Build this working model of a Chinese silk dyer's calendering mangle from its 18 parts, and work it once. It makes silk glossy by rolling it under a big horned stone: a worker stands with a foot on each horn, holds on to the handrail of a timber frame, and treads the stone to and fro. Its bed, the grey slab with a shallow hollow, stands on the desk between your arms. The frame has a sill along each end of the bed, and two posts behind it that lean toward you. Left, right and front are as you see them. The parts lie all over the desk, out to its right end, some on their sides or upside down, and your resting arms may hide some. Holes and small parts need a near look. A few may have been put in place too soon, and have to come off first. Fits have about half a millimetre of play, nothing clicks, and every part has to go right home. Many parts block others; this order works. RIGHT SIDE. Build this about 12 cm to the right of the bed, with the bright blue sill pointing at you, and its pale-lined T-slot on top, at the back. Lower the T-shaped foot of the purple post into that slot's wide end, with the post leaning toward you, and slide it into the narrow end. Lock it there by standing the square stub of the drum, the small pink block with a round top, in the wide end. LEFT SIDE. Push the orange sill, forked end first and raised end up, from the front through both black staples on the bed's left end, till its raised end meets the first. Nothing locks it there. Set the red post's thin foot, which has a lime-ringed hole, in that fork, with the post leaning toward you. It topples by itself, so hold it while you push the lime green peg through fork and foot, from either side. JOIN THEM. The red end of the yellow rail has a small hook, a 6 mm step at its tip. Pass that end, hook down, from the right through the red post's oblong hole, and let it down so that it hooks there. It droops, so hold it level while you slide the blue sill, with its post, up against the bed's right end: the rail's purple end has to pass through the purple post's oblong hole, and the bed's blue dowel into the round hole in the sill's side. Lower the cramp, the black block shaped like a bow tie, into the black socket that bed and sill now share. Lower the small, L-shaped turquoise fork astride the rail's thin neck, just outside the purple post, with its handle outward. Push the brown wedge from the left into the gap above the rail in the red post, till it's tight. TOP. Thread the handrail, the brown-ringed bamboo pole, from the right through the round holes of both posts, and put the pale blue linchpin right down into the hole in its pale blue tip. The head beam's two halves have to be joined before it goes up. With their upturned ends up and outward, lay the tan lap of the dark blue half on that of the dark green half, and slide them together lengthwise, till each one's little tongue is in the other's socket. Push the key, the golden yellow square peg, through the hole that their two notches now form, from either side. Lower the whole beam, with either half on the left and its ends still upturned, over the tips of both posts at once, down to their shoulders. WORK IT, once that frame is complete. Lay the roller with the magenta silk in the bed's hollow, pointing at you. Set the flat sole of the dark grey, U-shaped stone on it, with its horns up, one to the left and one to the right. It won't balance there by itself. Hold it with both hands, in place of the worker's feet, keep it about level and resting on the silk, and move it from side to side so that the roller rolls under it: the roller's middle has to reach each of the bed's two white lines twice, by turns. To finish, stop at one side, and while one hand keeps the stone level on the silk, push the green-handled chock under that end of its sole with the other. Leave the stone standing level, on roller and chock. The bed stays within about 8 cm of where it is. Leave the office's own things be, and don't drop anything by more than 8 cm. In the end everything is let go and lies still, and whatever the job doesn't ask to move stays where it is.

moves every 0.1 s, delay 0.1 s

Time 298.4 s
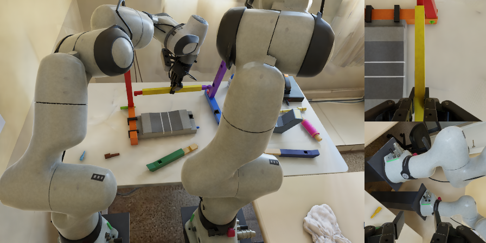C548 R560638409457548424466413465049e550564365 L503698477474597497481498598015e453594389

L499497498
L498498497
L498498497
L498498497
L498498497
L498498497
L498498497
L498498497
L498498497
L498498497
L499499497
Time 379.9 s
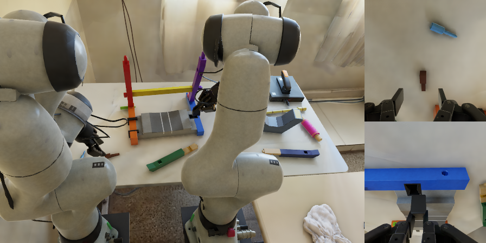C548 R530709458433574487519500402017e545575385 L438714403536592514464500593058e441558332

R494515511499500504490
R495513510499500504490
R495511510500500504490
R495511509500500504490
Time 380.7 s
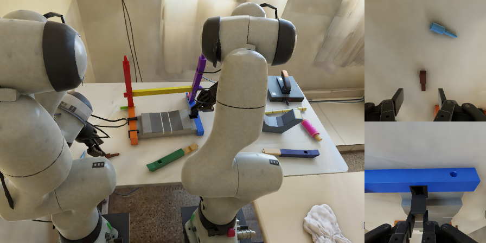C548 R528712461431572487519500402017e545578389 L438714403536592514464500593058e441558332

R501504500
R502499499
R502495499
R502494499
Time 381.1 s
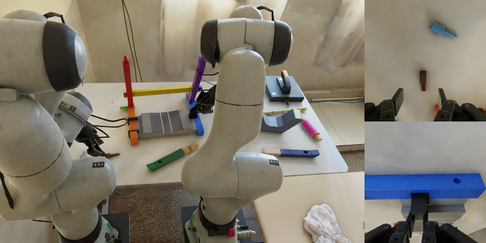C548 R528715461431571485520499402017e545580392 L438714403536592514464500593058e441558332

R501495498
R500495498
R500496497
R499496498
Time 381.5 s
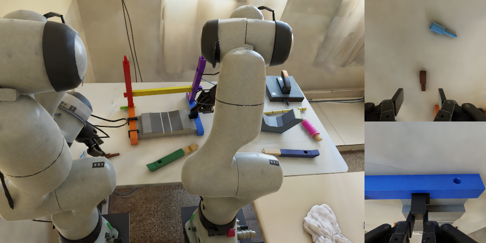C548 R529714462431571486519500402017e545580392 L438714403536592514464500593058e441558332

R499496497
R499497497
R499498497
R500499496
R500500497
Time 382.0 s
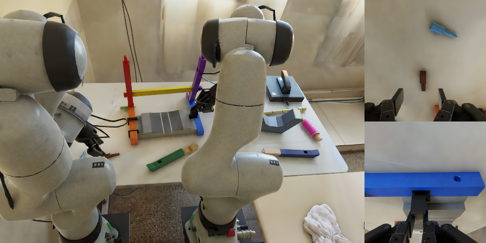C548 R528713462430570486519500402017e545580391 L438714403536592514464500593058e441558332

R500501498
hold
hold
hold
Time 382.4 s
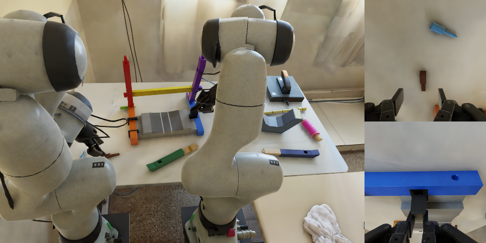C548 R528713461430570486519500402017e545579391 L438714403536592514464500593058e441558332

hold
R501503501
R501506501
R501507501
R501509501
R501508501
R501508501
R501508502
R501507502
R501507503
R501507503
R500507502
R500506502
R500506502
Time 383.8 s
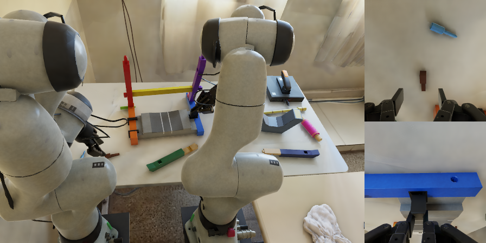C548 R529714461431571486519500402017e545579391 L438714403536592514464500593058e441558332

R500505502
R500503502
R500502503
R500502503
R500498502
R500495501
R500495502
R500495503
R500495503
R500495502
R500495502
R500495501
R500496501
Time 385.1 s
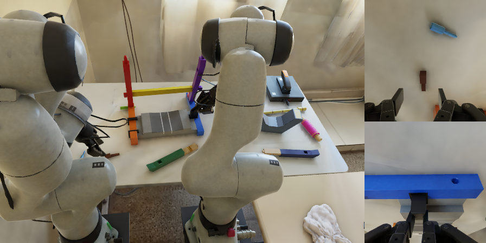C548 R529714461431571486520500402017e545580391 L438714403536592514464500593058e441558332

R500496500
R500497499
R500497499
R500497498
R500497498
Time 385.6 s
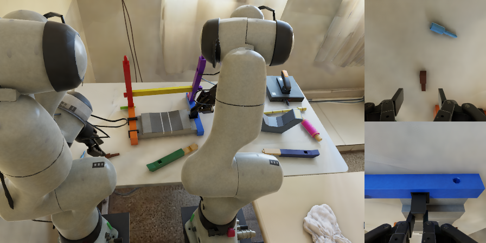C548 R529714461431571486520500402017e545580391 L438714403536592514464500593058e441558332

R500497499
R500498499
R500498499
hold
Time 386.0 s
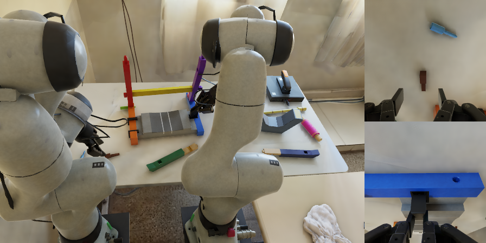C548 R528714461430571486520500402017e545580391 L438714403536592514464500593058e441558332

hold
hold
hold
hold
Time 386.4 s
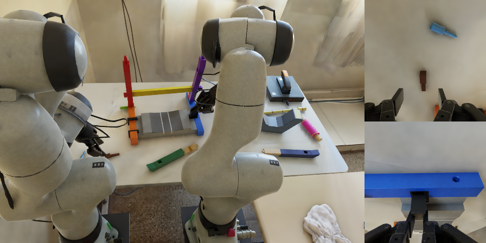C548 R528714461430570486519500402017e545580391 L438714403536592514464500593058e441558332

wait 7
R501501498
R500503499
R500505499
R500506499
R500508499
R500508499
R500508500
R500507500
R500507500
R500507500
R500507500
R500507501
R500507501
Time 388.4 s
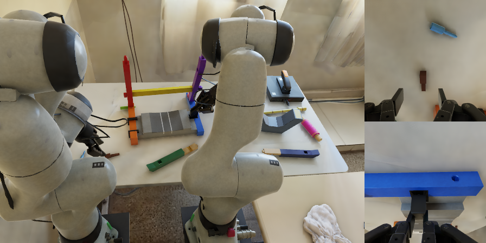C548 R528713461430570486519500402017e545580391 L438714403536592514464500593058e441558332

R500506502
R500505502
R500504503
R500502504
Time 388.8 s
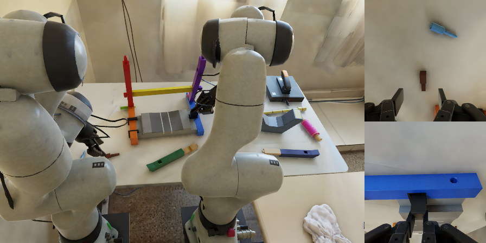C548 R528715460430570486519499402017e545580391 L438714403536592514464500593058e441558332

R500502504
R500502504
R500502503
R500501502
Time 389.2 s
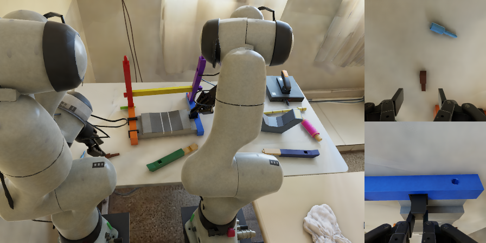C548 R528715461431571486519499402017e545580392 L438714403536592514464500593058e441558332

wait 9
R500500501
R500501501
R500504501
R500507501
R500510501
R500512500
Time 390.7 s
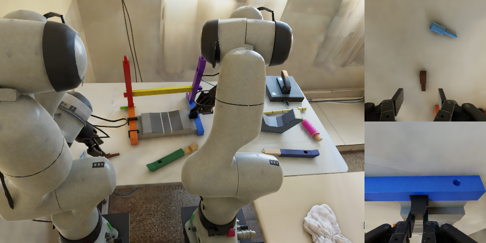C548 R528716461431571486520500402017e545581392 L438714403536592514464500593058e441558332

R501512501
R500512500
R500511500
R500510500
